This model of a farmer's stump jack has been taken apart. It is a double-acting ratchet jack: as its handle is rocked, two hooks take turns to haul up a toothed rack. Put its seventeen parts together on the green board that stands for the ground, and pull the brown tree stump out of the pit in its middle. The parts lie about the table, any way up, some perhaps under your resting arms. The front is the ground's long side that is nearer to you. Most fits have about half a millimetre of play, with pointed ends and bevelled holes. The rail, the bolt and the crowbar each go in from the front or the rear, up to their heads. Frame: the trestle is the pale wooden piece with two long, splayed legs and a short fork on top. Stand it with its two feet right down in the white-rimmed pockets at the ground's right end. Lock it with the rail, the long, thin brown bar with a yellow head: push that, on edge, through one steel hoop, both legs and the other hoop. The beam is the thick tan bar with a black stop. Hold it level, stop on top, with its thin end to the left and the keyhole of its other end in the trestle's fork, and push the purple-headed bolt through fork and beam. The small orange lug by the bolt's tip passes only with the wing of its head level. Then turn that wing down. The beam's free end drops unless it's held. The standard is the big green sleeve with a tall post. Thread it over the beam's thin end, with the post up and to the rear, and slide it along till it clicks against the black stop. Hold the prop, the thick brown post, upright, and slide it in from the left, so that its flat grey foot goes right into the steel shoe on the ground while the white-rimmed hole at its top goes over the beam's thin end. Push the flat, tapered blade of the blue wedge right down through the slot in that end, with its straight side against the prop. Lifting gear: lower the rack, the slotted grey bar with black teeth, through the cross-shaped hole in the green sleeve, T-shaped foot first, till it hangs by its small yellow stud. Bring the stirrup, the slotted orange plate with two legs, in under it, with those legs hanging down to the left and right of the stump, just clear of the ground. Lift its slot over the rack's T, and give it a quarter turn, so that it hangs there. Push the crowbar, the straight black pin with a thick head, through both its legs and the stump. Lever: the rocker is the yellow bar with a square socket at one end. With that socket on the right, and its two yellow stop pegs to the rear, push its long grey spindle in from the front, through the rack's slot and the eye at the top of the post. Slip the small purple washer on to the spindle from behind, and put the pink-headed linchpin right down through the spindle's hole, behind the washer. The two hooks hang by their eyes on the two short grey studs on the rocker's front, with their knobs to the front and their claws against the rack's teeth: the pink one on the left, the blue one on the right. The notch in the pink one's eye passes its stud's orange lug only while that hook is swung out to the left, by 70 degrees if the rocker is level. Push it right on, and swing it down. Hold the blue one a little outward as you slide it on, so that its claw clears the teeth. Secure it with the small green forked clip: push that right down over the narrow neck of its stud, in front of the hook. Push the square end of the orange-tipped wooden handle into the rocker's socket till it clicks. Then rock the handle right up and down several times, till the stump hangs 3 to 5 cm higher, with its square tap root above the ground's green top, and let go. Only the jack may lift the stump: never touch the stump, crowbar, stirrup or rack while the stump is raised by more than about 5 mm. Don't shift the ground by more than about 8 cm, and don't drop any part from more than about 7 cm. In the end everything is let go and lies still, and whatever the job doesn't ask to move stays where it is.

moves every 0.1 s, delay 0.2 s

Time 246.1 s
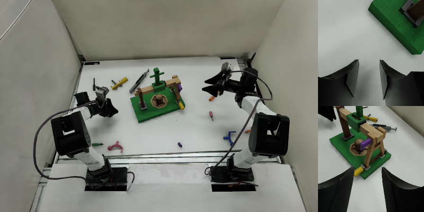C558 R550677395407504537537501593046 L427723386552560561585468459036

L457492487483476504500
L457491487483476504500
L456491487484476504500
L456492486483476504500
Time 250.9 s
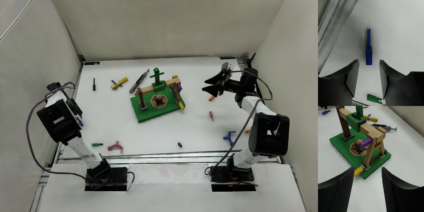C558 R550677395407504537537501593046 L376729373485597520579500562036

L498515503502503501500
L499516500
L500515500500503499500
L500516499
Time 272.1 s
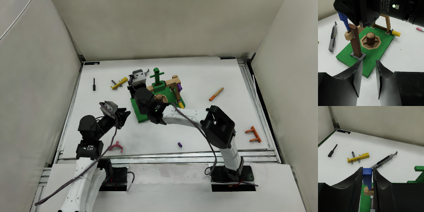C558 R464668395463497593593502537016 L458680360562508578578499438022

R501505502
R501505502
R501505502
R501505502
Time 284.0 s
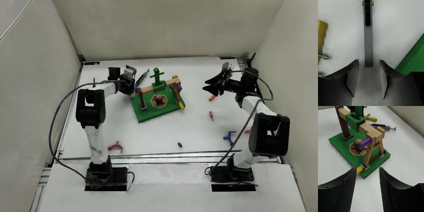C558 R551676395408504538538500592038 L449729427538571559584499446036

L500514501
L499511501
L499508501
L499507501
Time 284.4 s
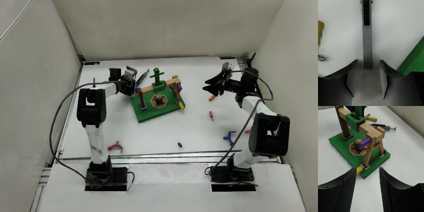C558 R551676395408504538538500592038 L449731427538571559584499446036

L499507500
L499508500
L499508500
L499507498
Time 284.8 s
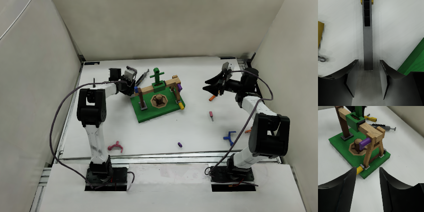C558 R551676395408504538538500592038 L449731427538571559584499446036

L498506498
L498504497
L499502499
hold
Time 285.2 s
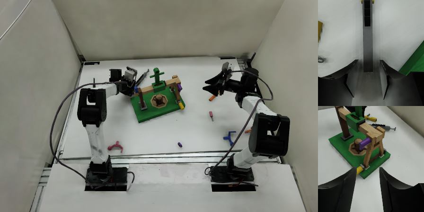C558 R551676395408504538538500592038 L449733427538571559585498448036

hold
hold
R498505497497503497500 L500500500500500500465
R497510493494507494500 L500499500500500500465
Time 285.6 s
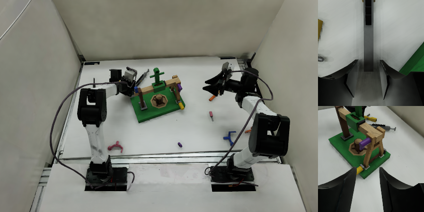C558 R551676395408504538538500592038 L449733427537571559586499448036

R496515490492509492500 L500499500500500500477
R494517488491510490500 L500499500500500500488
R490521480491511485500 L500501497498500500487
R486525471490513480500 L499503495497500500487
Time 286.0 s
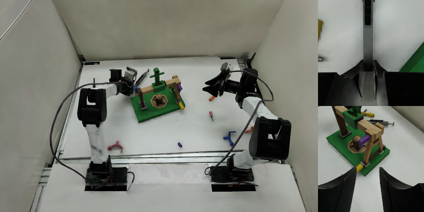C558 R550677393411511544544501590038 L449733427537571559586499448014

R484525465492513476500 L499494495497500500490
R486526462494513474500 L498485494497499500490
R492529468495512474500 L501470494
R497533474494512474500 L504456494498498498490
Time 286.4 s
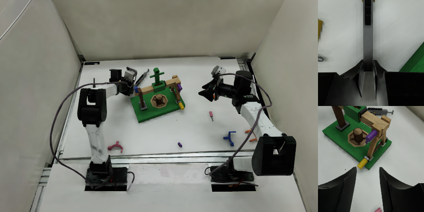C558 R543676384419527552552494585038 L449733427537571559586499448014

R501533481495511477500 L505449495
R502530484497510478500 L508439493502499494490
R502523485500509480500 L511429494504500491490
R500519485502508480500 L513420494506501489490
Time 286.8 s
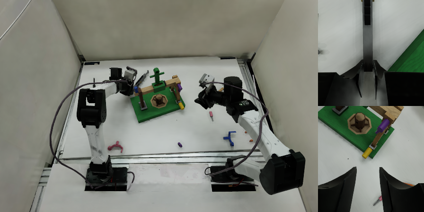C558 R539680377430544557556484581038 L450730423536576554587494450014

R503517489501507485500 L512429499507502490490
R506516495500506489500 L511442503508503491490
R506516496501506489500 L511445496505503489490
R500515492502505486500 L512443487502503486490
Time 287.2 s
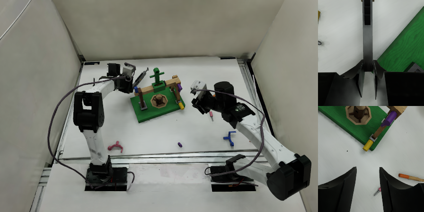C558 R537682372439551561556474578038 L451718420539574554587489452014

R493513486504503484500 L514431480501504483490
R496512489504503487500 L513431486504504485490
R500510491505505487500 L512428485504504484490
R501509492507506486500 L510430482503504483490
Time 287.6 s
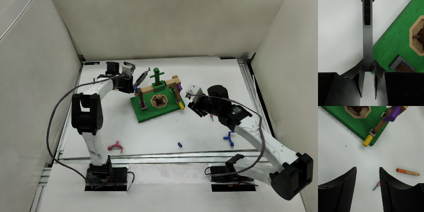C558 R534684368445555563553465577038 L455712414546574549585479452014

R497510489508505484500 L511431475500504482490
R498511491506504487500 L509439479501504484490
R500511492507505486500 L510436478502504484490
R500512492508506485500 L511435475502504483490
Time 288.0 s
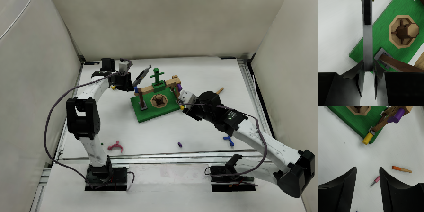C558 R530683364451556567549454574038 L456702408554571546582467453014

R496512489509505484500 L511435472501504483490
R492514487511504483500 L512433468500505482490
R492516488513506482500 L513432465499506480490
R495516491511506484500 L512440470500506482490
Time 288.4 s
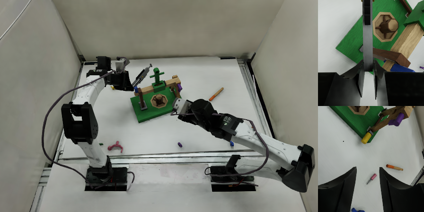C558 R527683360457555572543442570038 L458693401561567542578457455014

R494513492513506485500 L513442467499506482490
R494509493515507487500 L514441465498506481490
R493508492514506488500 L513443466499506482490
R486509489517505488500 L513439463499507482490
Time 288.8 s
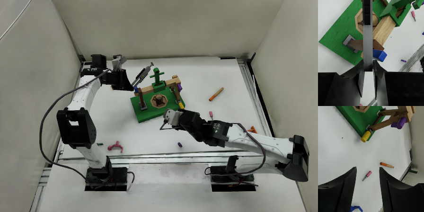C558 R522685355465553577532429563038 L460685394569562537572445458014

R484508488520505488500 L517436457498509480490
R475509485521502489500 L524439457500511483490
R470510484520500490500 L527446461503513487490
R476508489517500492500 L525455469505512490490
